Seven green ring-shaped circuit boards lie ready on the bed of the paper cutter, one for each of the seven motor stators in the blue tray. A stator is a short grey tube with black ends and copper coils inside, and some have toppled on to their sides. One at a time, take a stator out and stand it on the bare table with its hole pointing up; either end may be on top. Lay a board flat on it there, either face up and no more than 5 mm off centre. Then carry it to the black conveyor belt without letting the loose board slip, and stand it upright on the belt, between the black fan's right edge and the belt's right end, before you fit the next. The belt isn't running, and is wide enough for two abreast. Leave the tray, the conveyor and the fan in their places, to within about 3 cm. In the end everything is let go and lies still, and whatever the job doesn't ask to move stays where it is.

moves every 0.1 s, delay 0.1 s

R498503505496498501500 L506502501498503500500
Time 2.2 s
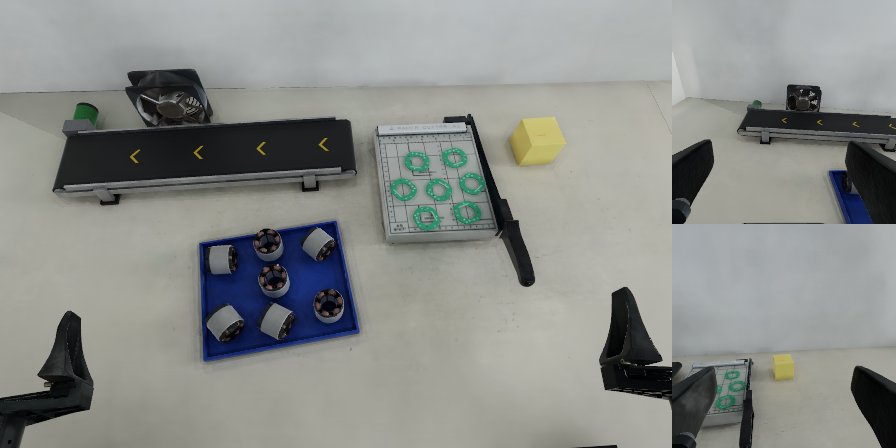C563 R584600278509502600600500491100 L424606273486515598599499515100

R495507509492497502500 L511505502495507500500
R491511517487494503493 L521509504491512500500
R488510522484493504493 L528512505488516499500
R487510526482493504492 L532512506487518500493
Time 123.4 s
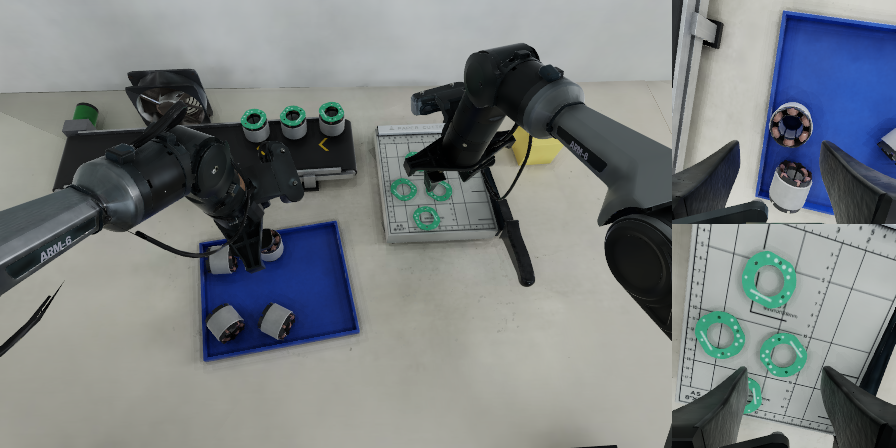C563 R546643340498600505595500530053 L474641314508598516527514405059

L505504464495523511500
L505504465495523512500
L505504465495523511500
L504503465495523511500
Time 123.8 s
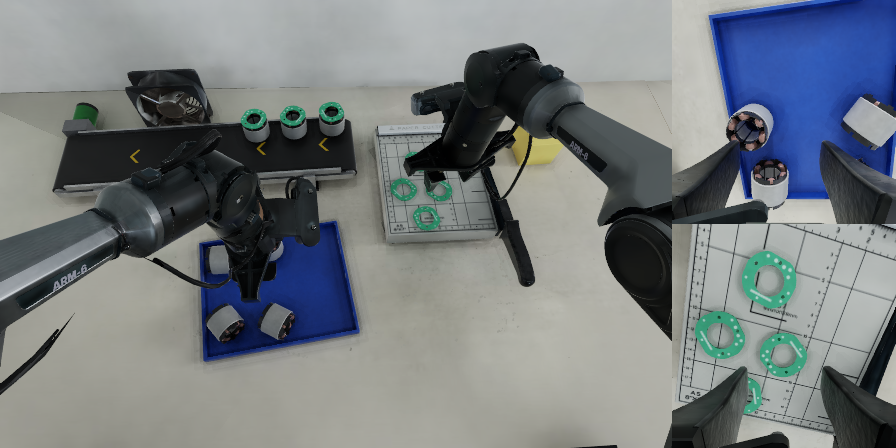C563 R546643340498600505595500530053 L477642305503599511504511401059

L503503466496523511500
L503503469496522510500
L501502477497516508500
L500501480497514507500
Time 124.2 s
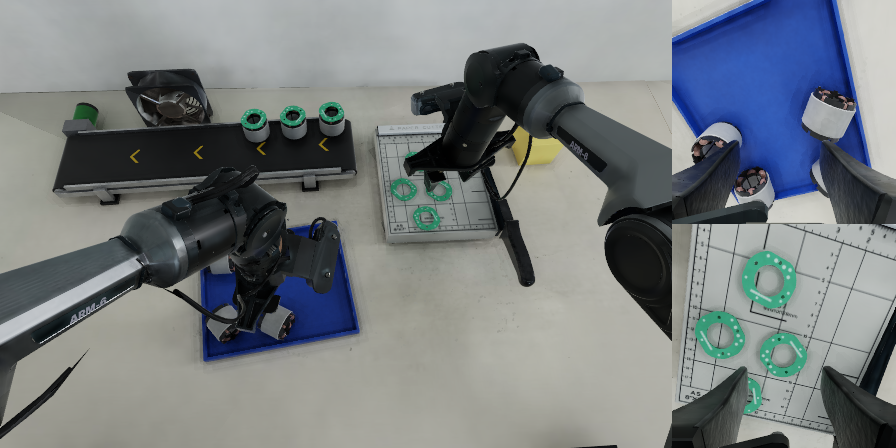C563 R546643340498600505595500530053 L480643296496600507480506402059

L499501482498512507500
L499501483498512507500
L498501484498510506500
L498500487498508505500
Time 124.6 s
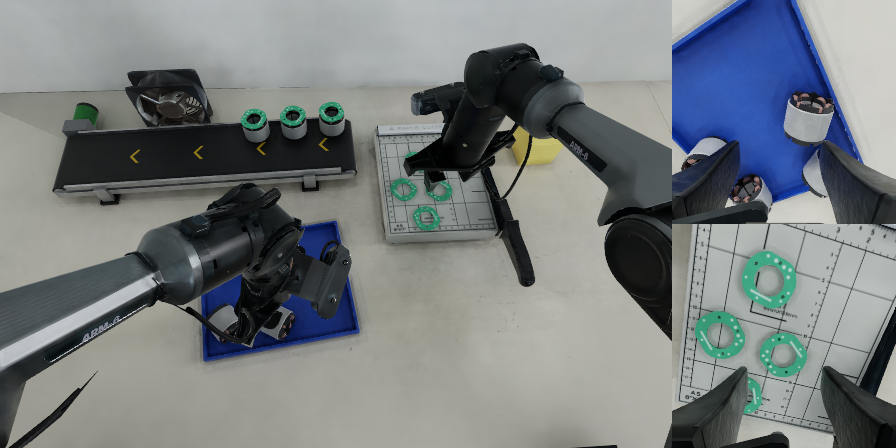C563 R546643340498600505595500530053 L481644291491599506467502406059

L497500487498508505500
L498500487499508505500
L498500487499509505500
L497500489499507504500
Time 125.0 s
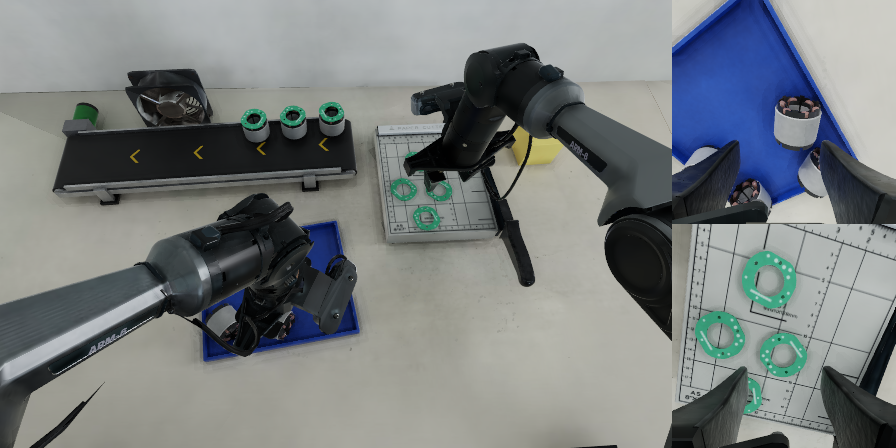C563 R546643340498600505595500530053 L482644289489599505460500408059

L496499492499505504500
L496499494499503503500
L496499495499502503500
L496499495499502502500
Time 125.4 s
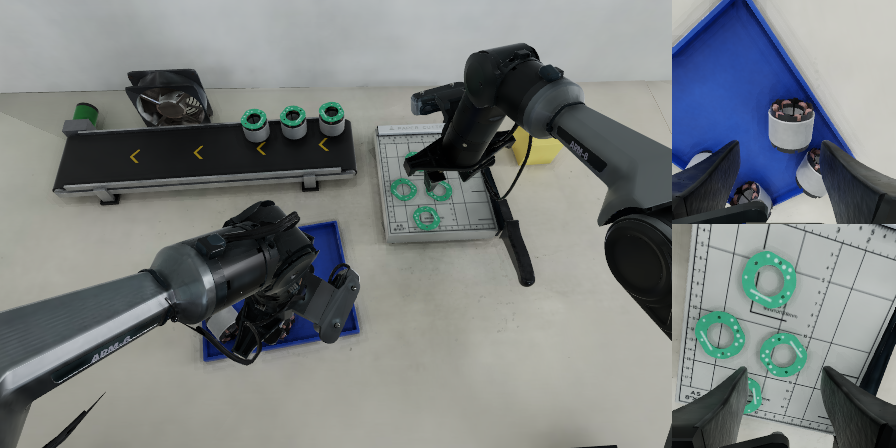C563 R546643340498600505595500530053 L482644288488599505457500410059

L496499495499502502500
L497499496
L498499498
hold
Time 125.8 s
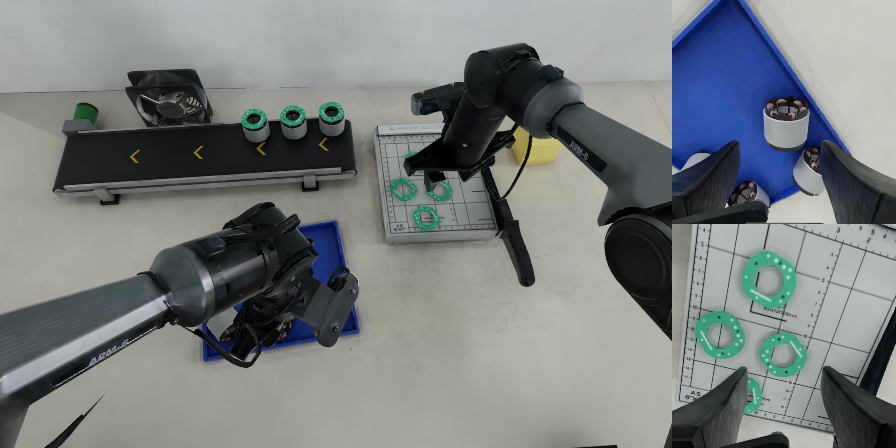C563 R546643340498600505595500530053 L482644287487599505456498410059

hold
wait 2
L498503498500499500500
L497506497500498500500
L498507498
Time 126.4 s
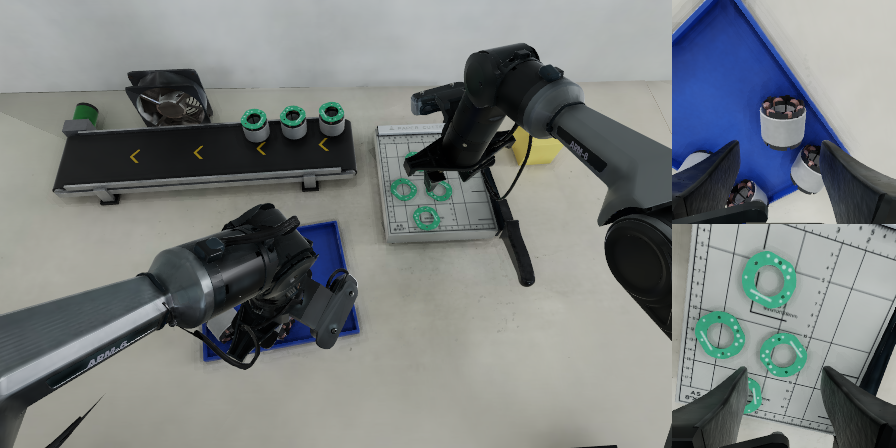C563 R546643340498600505595500530053 L480644286485599503456497410059

L501507501
R499505501 L502507502503498503500
R499511502498500499500 L502509503504498507500
R499518502 L500514503506498513500
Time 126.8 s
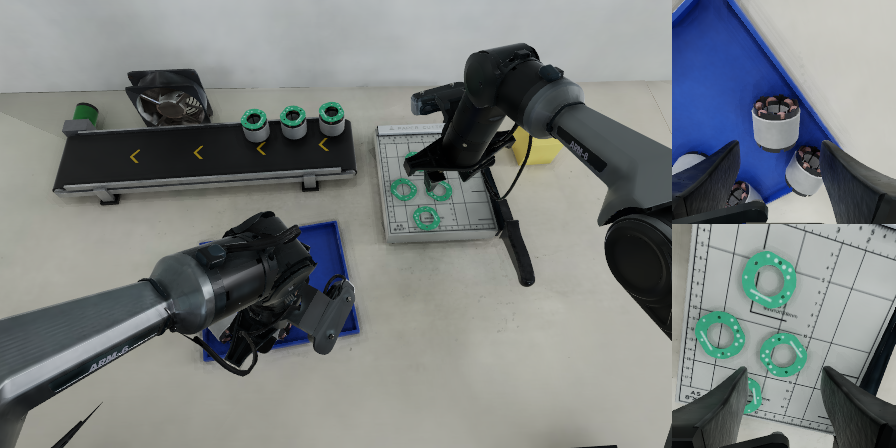C563 R546644340498600505595500530053 L480646285482598505456497410059

R499524501496500499500 L499517504508498517500
R499523500497500499500 L499519504510498517500
R499519500 L499519505512499516500
R499515500 L499518505509499510500
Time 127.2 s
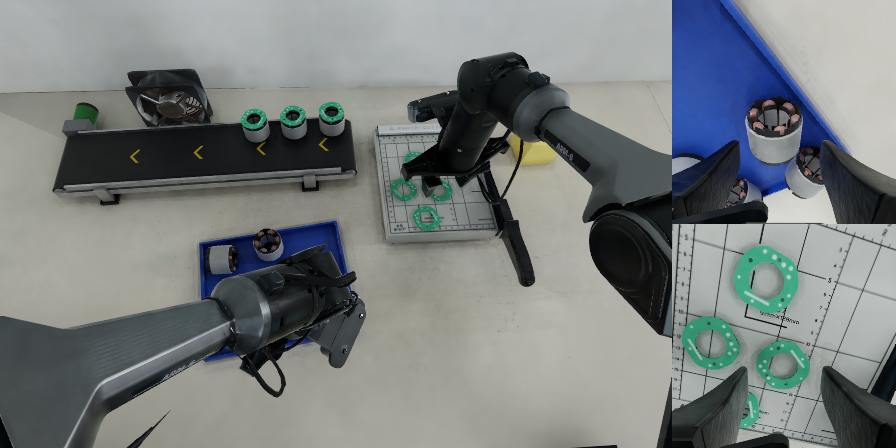C563 R546648340499600502596500530053 L479651285466593513456496410059

R499514500 L500517504505498505500
R499512499 L500512504502498502500
R499511497 L502508503
R500510497 L503505502
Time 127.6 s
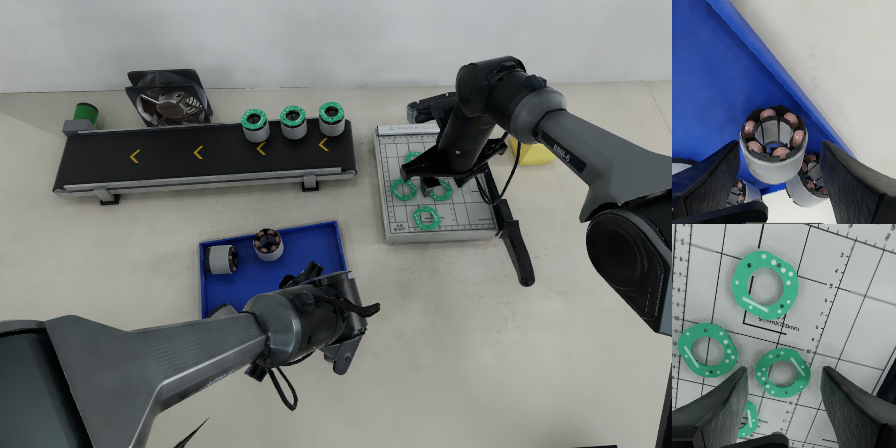C563 R546650341499600503596500530053 L478655286458589517456497410059

R500510497 L503504502
R499510497 L504503502
R499508498 L504504502
R499505498 L503503502
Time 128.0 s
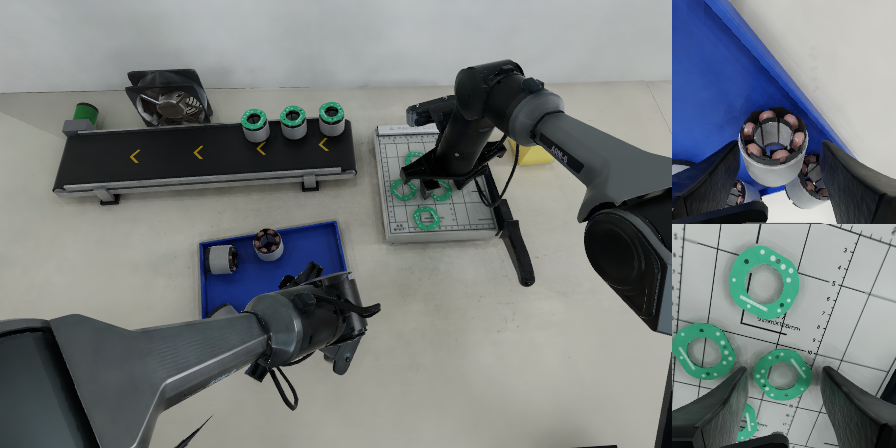C563 R546651340499600502596500529053 L478656286458589517457497410059

R500503499 L503502502
R500503499499500500482 L502500501501500499477
R500502499499500500482 L501500501501500499477
R500502499499500500491 L500500500500500500490
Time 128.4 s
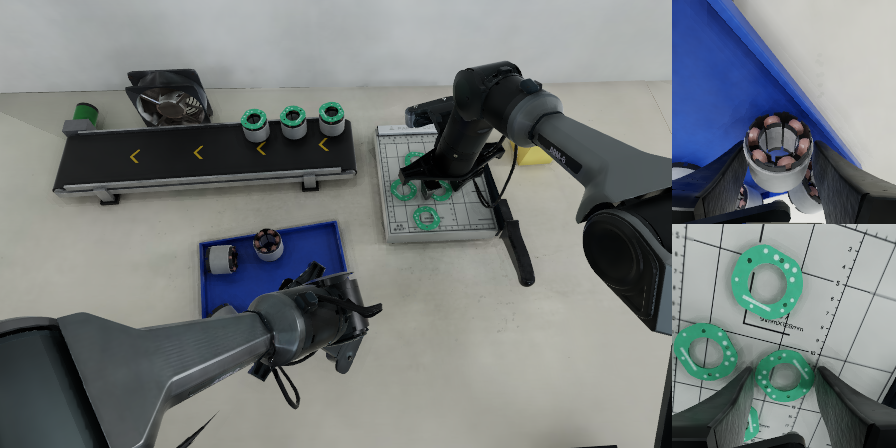C563 R546651340499600502595500530043 L479656286459589518457498410043

R501502500499500500494 L499500499500500500494
R501502500499500500494 L499500499500500500494
R501502500499500499493 L499500499500500500494
R501497500 L499492499499500499504
R501493500500500500504 L499484499498500498500
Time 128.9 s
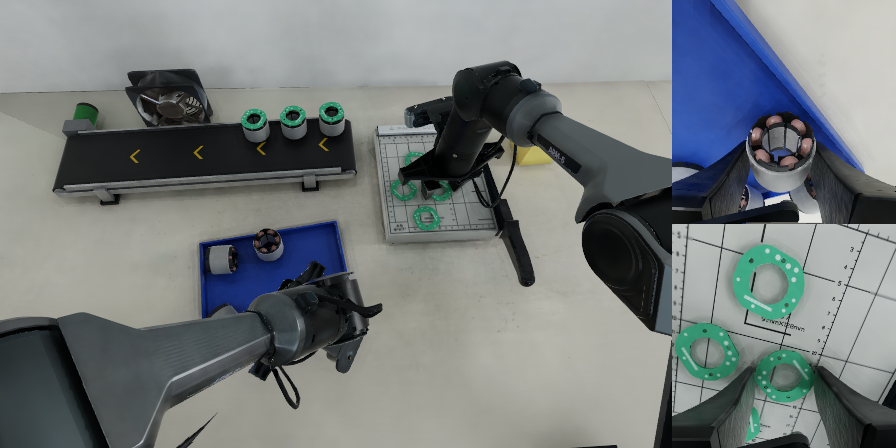C563 R546651340499600501595501530043 L479656286459589518457498410043

R501483500502500500500 L500476499493499492500
R501473500503500501500 L499469499489498486500
R501469500504500501500 L499467499487499482500
R501468500504500501490 L500468500488500479500
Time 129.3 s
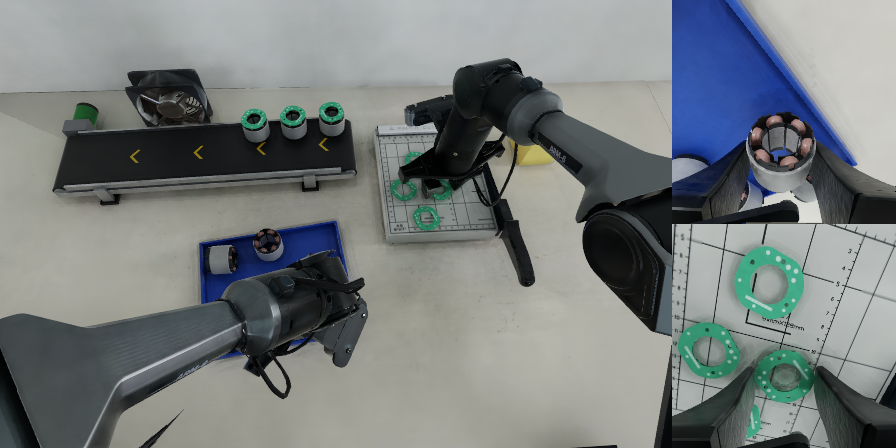C563 R546650340499600502595501530043 L480650286469594511458496410043

R501476501503500500504 L501474499492501482500
R501483500 L502481499495501486500
R501486501 L501487499497501489500
R501486502 L501491499498501492500
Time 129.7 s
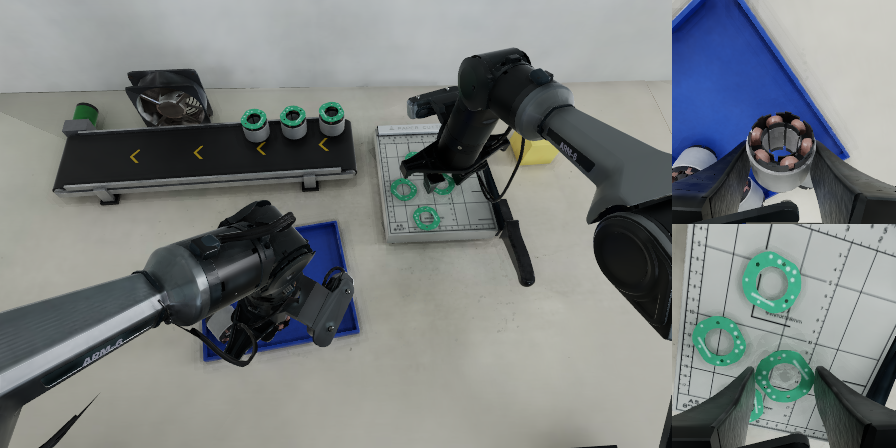C563 R546646340498600503595501530043 L480643286487599502457497410043

R501486502 L500493500499501495500
R501486502 L500495501
R501487502 L500495501
R501491502 L500495501
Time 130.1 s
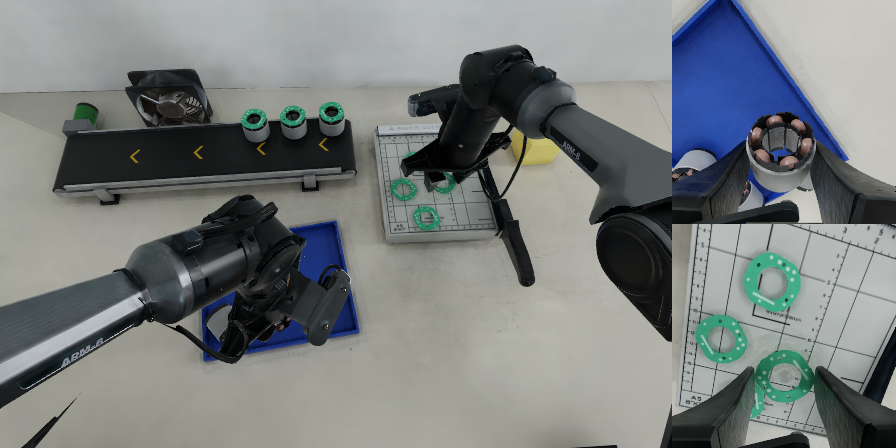C563 R546644340498600504595500530043 L480642286490599501456497410043

R501495501 L500496501
L500496501
L500498500
hold
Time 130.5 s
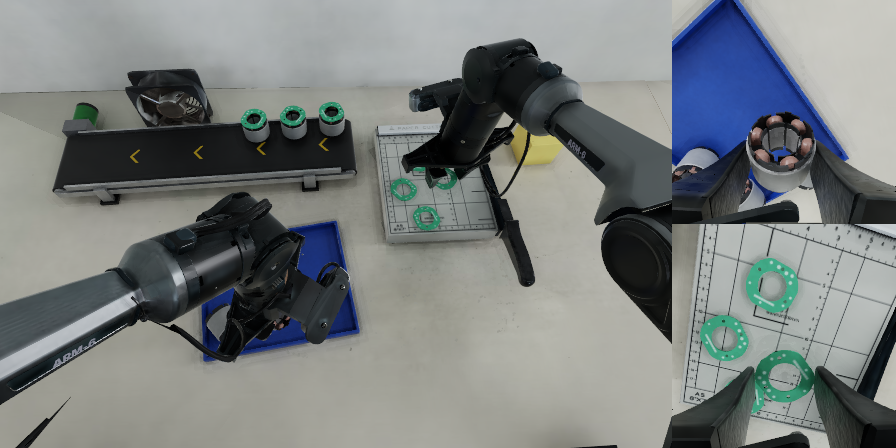C563 R546642340498600505595500530043 L480641286492600502456498410043

hold
hold
L506501498502498497500
L511501496505495494500
L521503492508491489500
